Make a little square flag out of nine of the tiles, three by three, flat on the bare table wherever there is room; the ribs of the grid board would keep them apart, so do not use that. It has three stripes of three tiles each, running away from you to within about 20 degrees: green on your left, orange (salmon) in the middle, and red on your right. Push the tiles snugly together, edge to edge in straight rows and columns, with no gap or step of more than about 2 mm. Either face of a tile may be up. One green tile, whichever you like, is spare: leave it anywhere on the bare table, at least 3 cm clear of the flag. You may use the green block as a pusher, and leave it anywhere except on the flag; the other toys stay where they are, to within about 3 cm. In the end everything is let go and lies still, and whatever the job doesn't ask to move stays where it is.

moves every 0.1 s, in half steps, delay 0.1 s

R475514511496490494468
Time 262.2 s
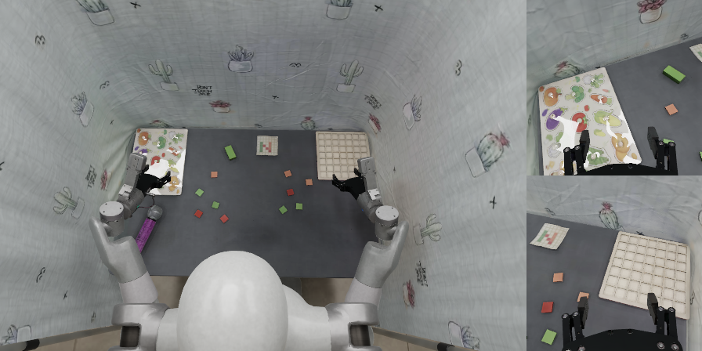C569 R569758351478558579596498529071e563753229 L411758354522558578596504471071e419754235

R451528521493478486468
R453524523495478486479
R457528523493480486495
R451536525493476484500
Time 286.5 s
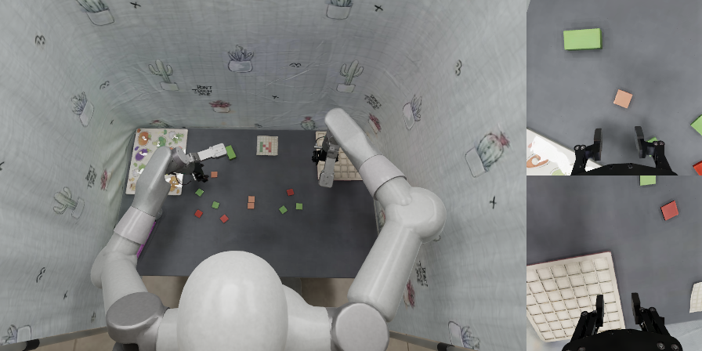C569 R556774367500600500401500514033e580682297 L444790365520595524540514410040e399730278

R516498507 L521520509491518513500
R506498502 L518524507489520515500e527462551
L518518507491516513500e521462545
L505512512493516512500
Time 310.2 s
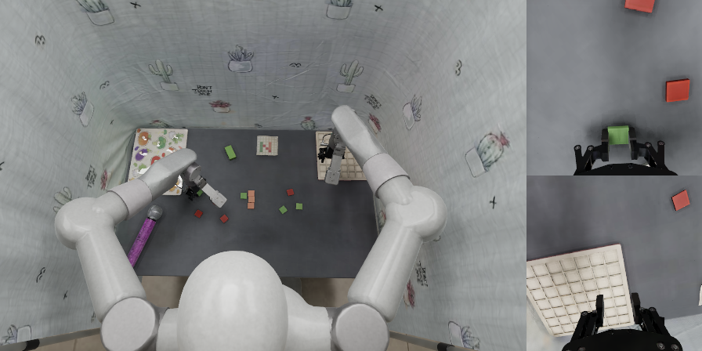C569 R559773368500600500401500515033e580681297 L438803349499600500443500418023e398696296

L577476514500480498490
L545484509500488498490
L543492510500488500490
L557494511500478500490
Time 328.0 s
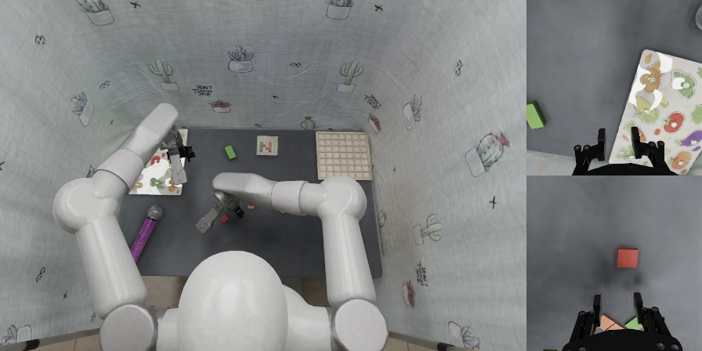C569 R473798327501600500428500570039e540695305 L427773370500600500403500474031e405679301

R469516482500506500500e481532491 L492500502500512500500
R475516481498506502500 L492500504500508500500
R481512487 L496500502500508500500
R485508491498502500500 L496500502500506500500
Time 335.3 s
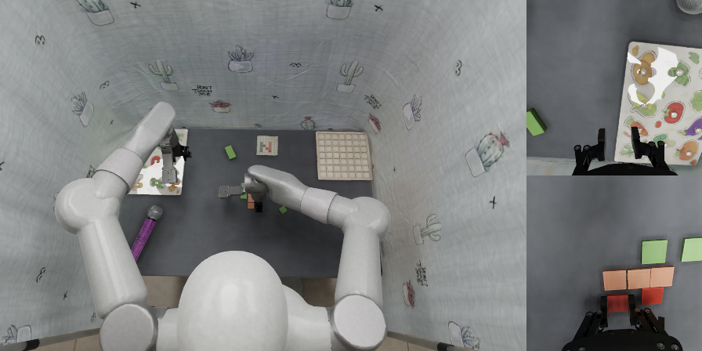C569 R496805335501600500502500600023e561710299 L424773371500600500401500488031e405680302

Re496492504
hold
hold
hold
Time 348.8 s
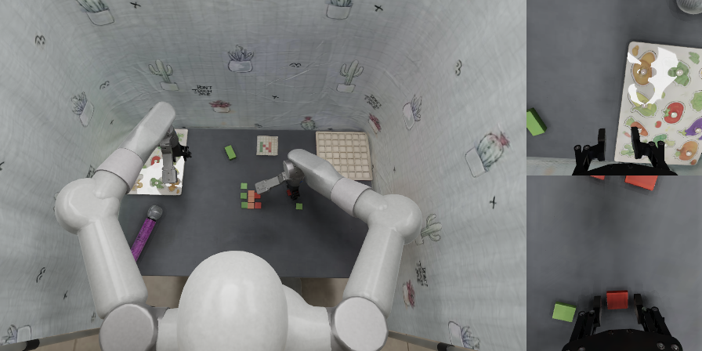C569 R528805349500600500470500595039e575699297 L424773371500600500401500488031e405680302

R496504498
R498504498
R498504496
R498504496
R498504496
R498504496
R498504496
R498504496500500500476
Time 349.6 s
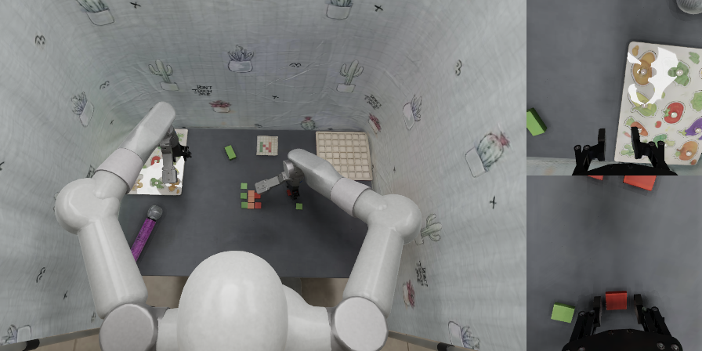C569 R528805349500600500470500595039e575699297 L424773371500600500401500488031e405680302

R498504496500500500476
R498502494500500500485
R498500498500500500493
R500500498500500500493
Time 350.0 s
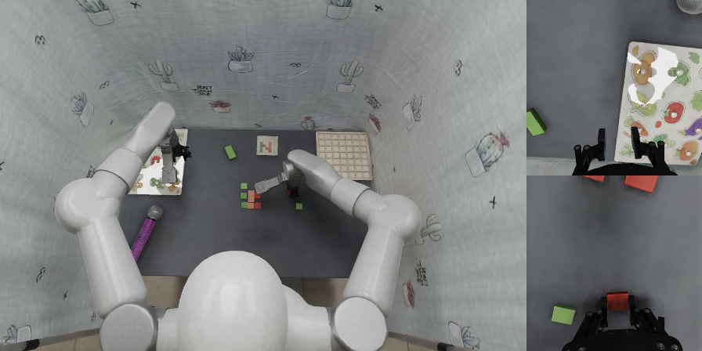C569 R527806349500600500470500595023e575699297 L424773371500600500401500488031e405680302

R500500500500500500493
R500488500
R500474500
R473468510500510500490
R445468519502518500490
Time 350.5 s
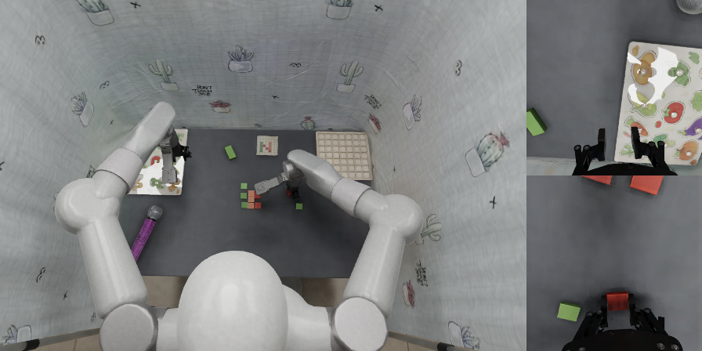C569 R527803348500600499471501596023e575698298 L424773371500600500401500488031e405680302

R425470522502516500490
R451478515502508502490
R449490517502512502490
R439498520502520500490
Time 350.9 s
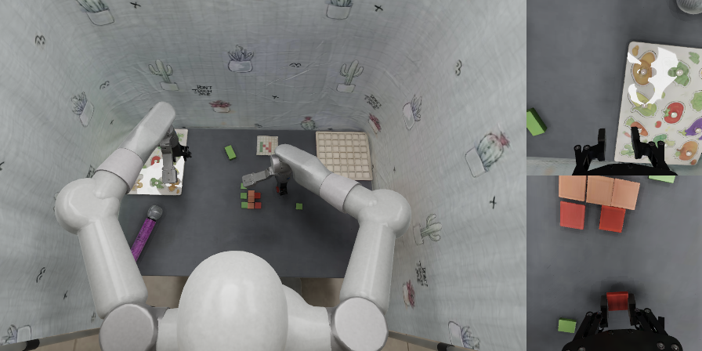C569 R516799351501600499482501598023e567699300 L424773371500600500401500488031e405680302

R427500516502516500490
R437508512500514502490
R449512513500516502490
R457514511500514500490
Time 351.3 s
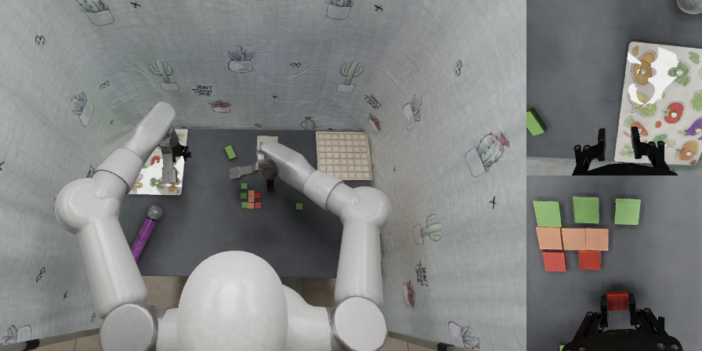C569 R505801354500600500494500600023e557702302 L424773371500600500401500488031e405680302

R462510506500510500490
R470508506500508502490
R484510505
R494512502
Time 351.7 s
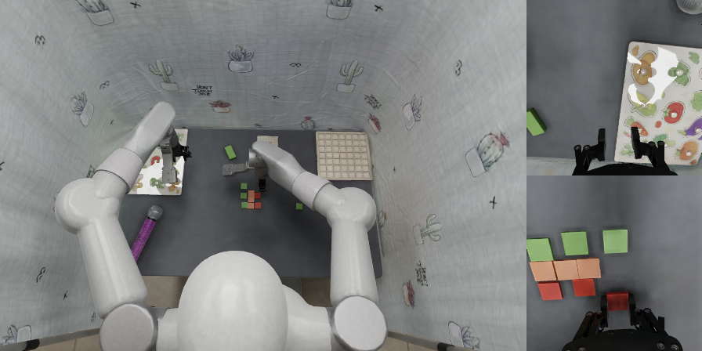C569 R499803355500600499501501600023e550705302 L424773371500600500401500488031e405680302

R498512500
R498508502
R492502502
R488498503
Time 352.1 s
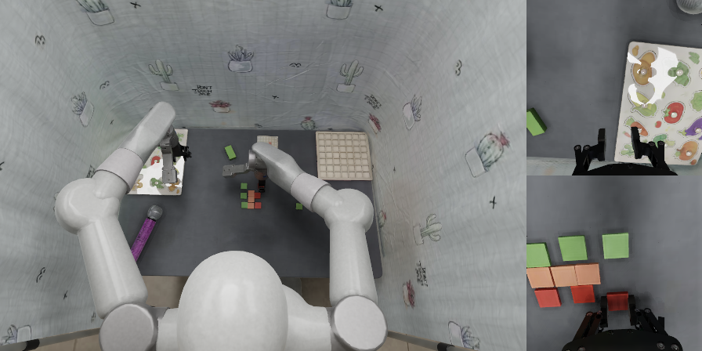C569 R499805355500600499502501600023e549706302 L424773371500600500401500488031e405680302

R486498503
R488498505
R492498502
R496496502
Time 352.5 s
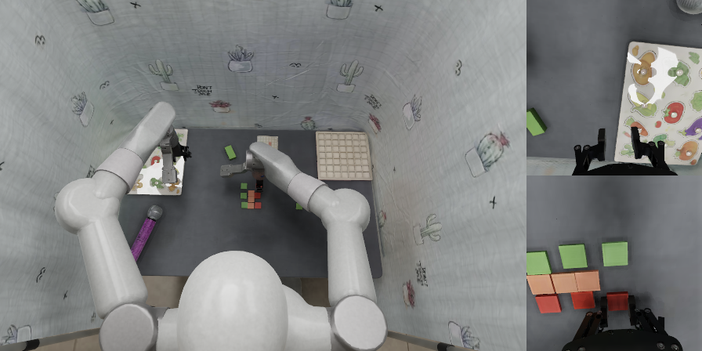C569 R497806355500600499502501600023e547706302 L424773371500600500401500488031e405680302

R498496502
R498498502
R498498502
R498496502
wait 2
R500498502502500500514
R500498502502500500508
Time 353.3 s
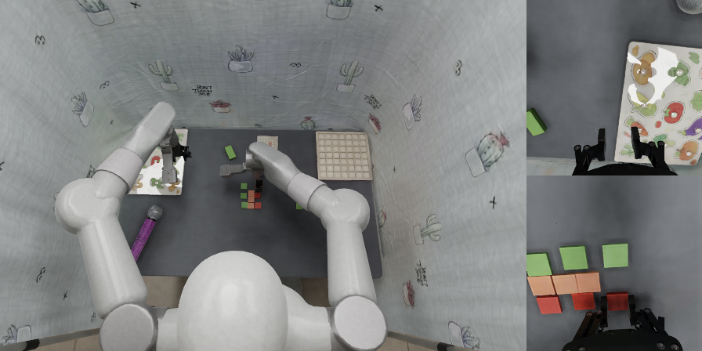C569 R496805355500600499502501600024e547707302 L424773371500600500401500488031e405680302

R502500502500500500505
R502500502
hold
hold
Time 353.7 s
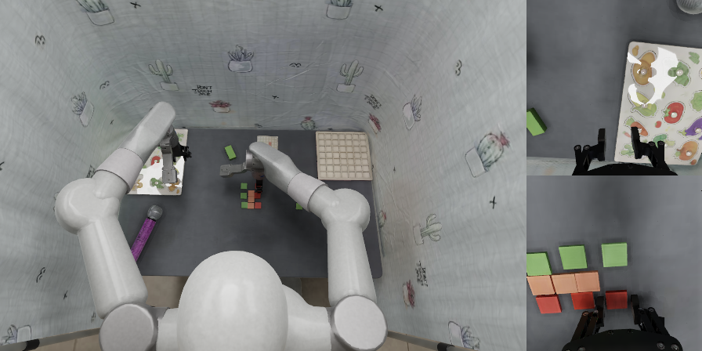C569 R496805355500600500502500600031e547706302 L424773371500600500401500488031e405680302

R498486500
R498474500
R498478506502484498500
R495490510502468498500
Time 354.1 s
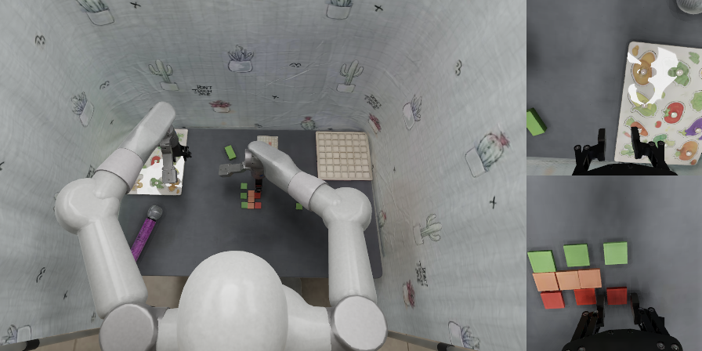C569 R496802355500600500499500600031e547705303 L424773371500600500401500488031e405680302

R490496509504462496500
R490496509504462496500
R490498509502462496500
R493498510502462498500
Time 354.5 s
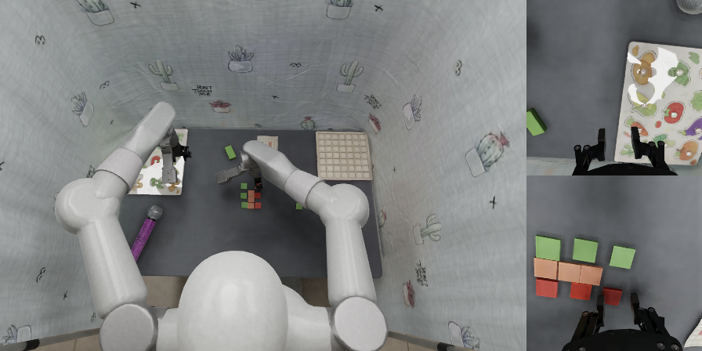C569 R494801357502600502472498596031e545702303 L424773371500600500401500488031e405680302

R492498508504462498500
R494498508504462496500
R492500506502462496500
R492500506502462496500
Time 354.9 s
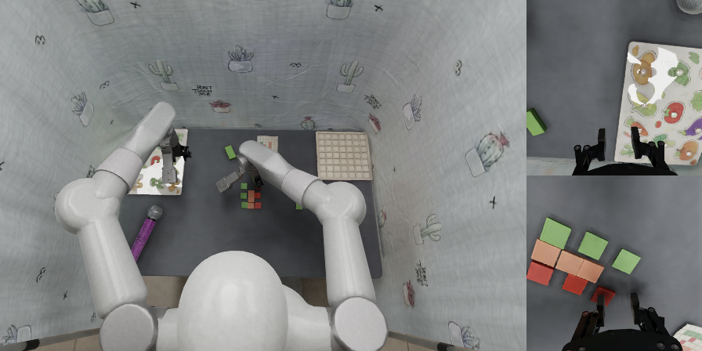C569 R492801359503600505446497584031e542701304 L424773371500600500401500488031e405680302

R494500506504462496500
R494500508504462498500
R494500506502462498500
R494502506502464496500
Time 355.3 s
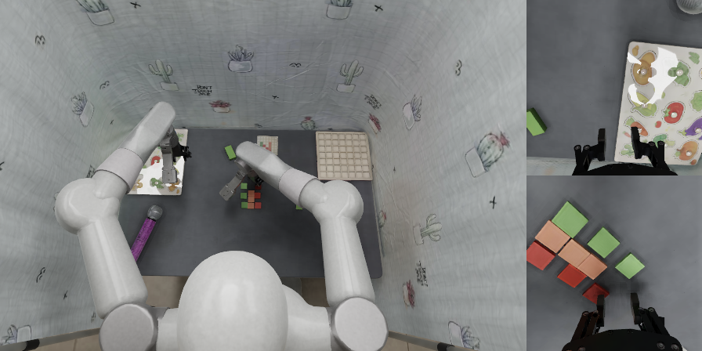C569 R491801360503600508424497565031e540699304 L424773371500600500401500488031e405680302

R494502506504464496500
R494502506504462498500e500506498
R496500506502462498500e502506498
R494504500500464498500
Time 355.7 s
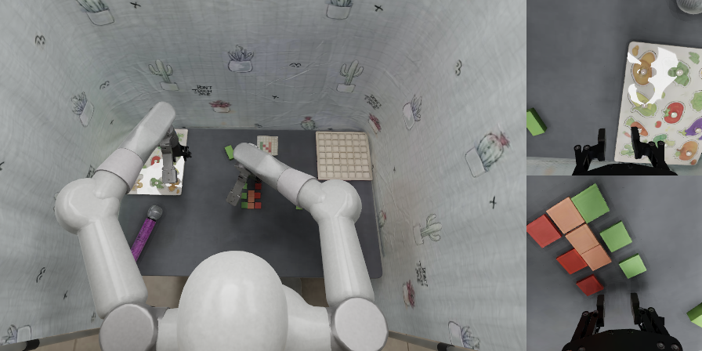C569 R489801362503599511409498541031e539699304 L424773371500600500401500488031e405680302

R498506502502462498500
R496504502502462498500
R498500502502462496500
R498500502504462496500
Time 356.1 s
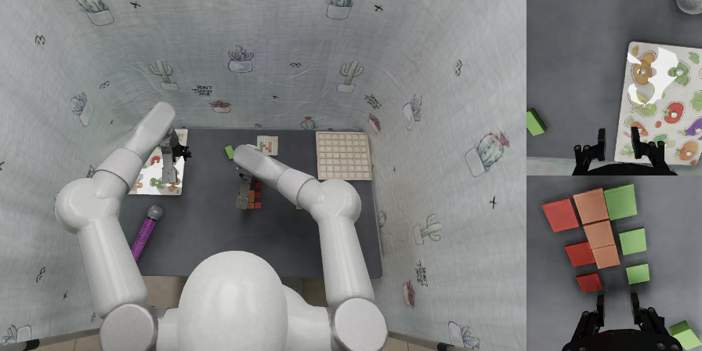C569 R488802362501599513401499514031e539699304 L424773371500600500401500488031e405680302

R500504502502480498500e508514498
R502510500e508524496
R502520494
R502520494
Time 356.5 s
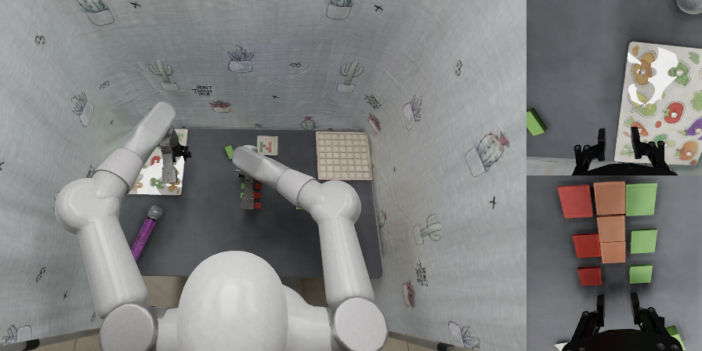C569 R488803363501599515400501501031e539700304 L424773371500600500401500488031e405680302

R500514496
R500508496
R502504498
R502504498
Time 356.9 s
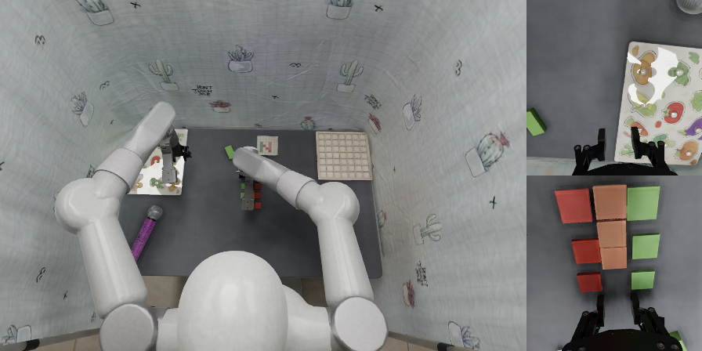C569 R488804362501599514400500502031e538701303 L424773371500600500401500488031e405680302

R502504498
R502504496
hold
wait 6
R500500500500500500517
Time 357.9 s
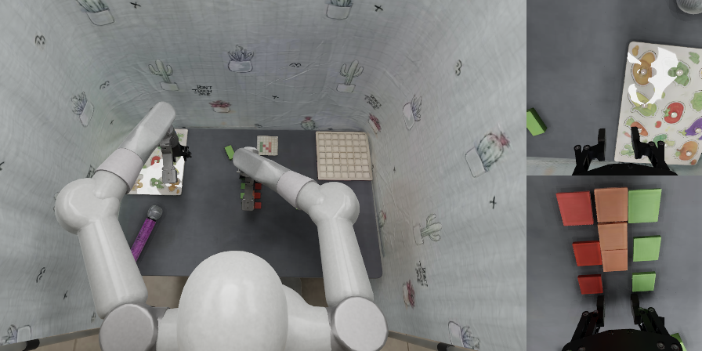C569 R488805362501599514400500502031e539702303 L424773371500600500401500488031e405680302

R500500500500500500517
R502500492500500500511
R501500482
R501498478
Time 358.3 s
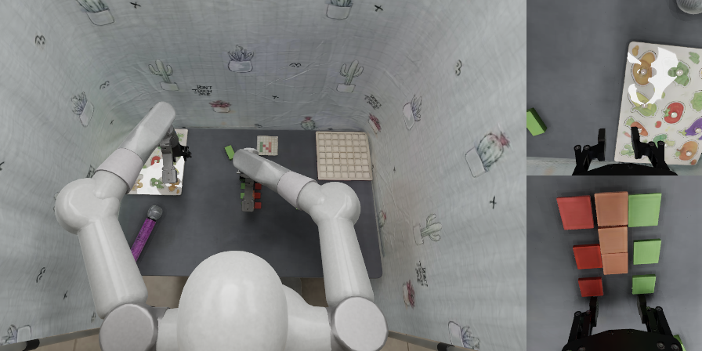C569 R489805361501599514400500502047e540702303 L424773371500600500401500488031e405680302

R499498476
R499498478e526510498
R499498482e524514497
R497502482
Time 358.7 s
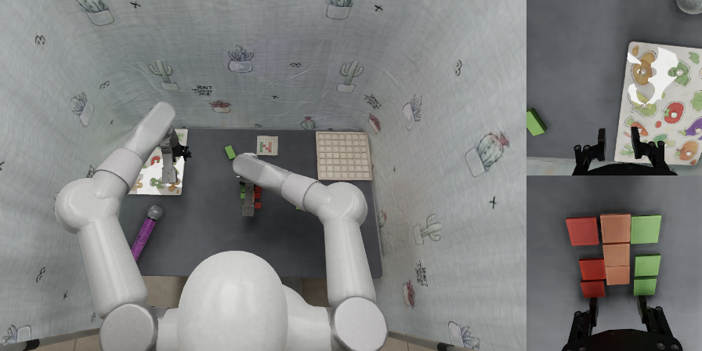C569 R489805357501599515400501501047e544701304 L424773371500600500401500488031e405680302

R497500490
R498498494
R500498492
R499498488
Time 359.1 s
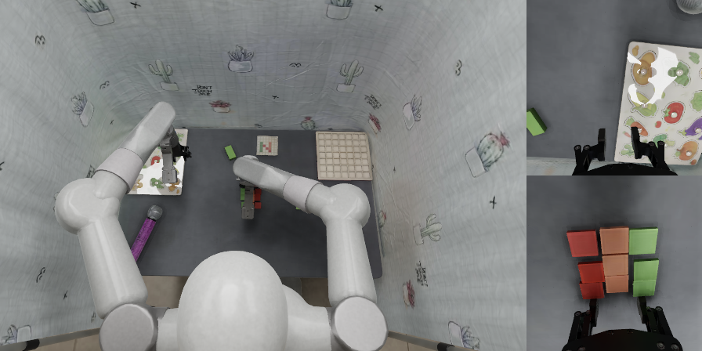C569 R489805354501599514400501502047e546702303 L424773371500600500401500488031e405680302

R499498490
R498498494
Re506508498
Re506508498
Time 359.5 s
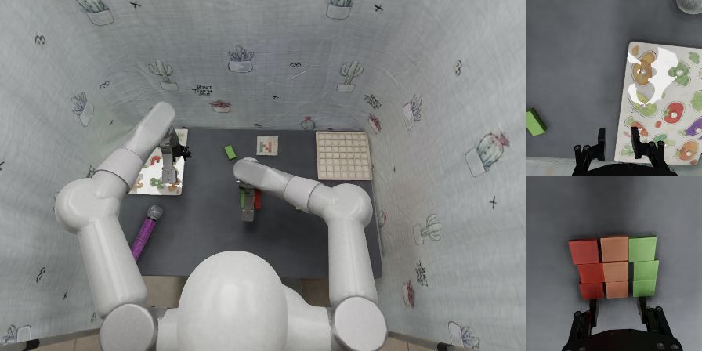C569 R489805353501599514400501502047e547702303 L424773371500600500401500488031e405680302

hold
hold
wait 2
R500498506
R501498512
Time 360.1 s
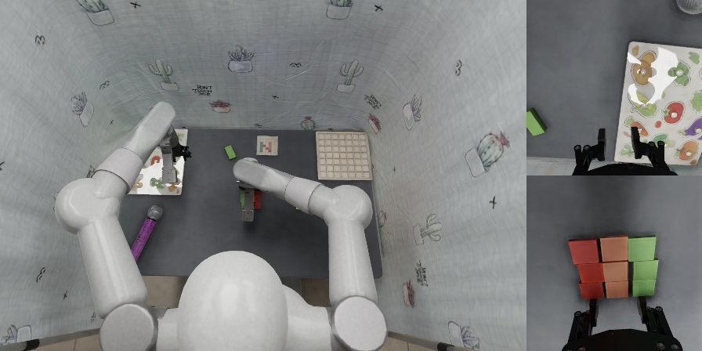C569 R489805353501599514400501502047e547703303 L424773371500600500401500488031e405680302

R501498512
R498500506
hold
hold
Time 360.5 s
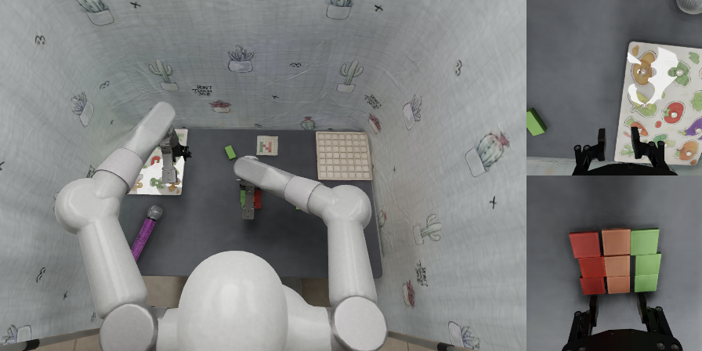C569 R489805354501599514400501502047e547703303 L424773371500600500401500488031e405680302

hold
hold
R498500500500500500470
R498500500500500500470
R500500500500500500480
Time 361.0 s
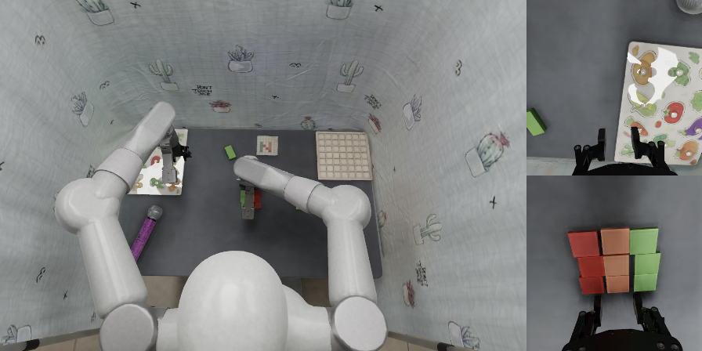C569 R489805354501599514400500502029e546703303 L424773371500600500401500488031e405680302

hold
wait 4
R500502500
R500502496
R500502492
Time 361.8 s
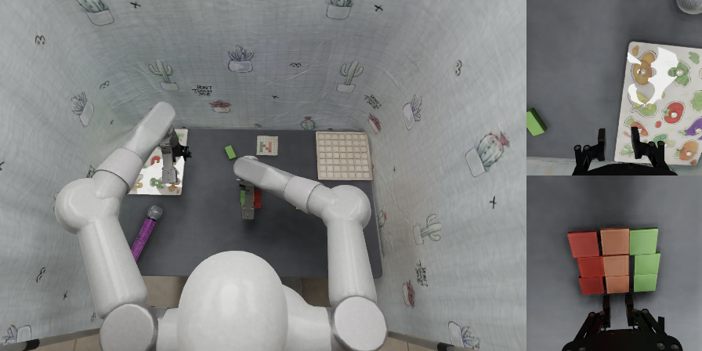C569 R489805354501599514400500502018e546704303 L424773371500600500401500488031e405680302

R499502490
R501502490
R502500494
hold
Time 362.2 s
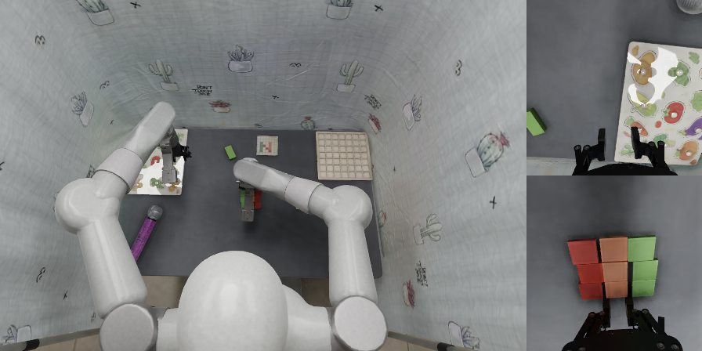C569 R488805352500599514400500502018e547704303 L424773371500600500401500488031e405680302

hold
hold
R503500510
R501498516
R499498514
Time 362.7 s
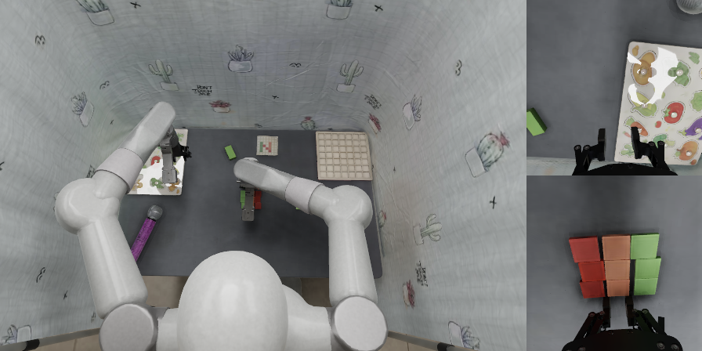C569 R489805353501599514400501502018e547704303 L424773371500600500401500488031e405680302

R496486508
R498474508
R496480506
R498490506
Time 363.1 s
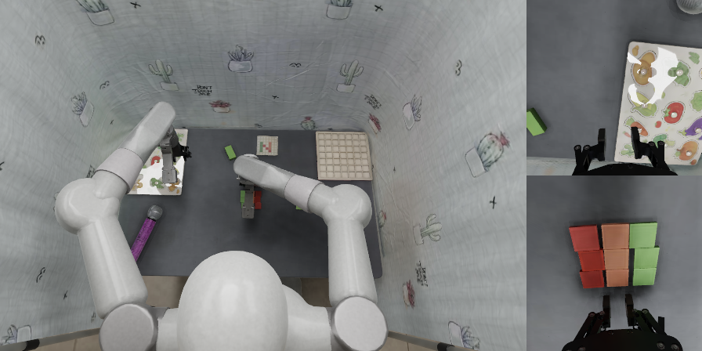C569 R489803355501599514400501502018e547703303 L424773371500600500401500488031e405680302

hold
hold
R506496494500516502522
R513494485498532502522
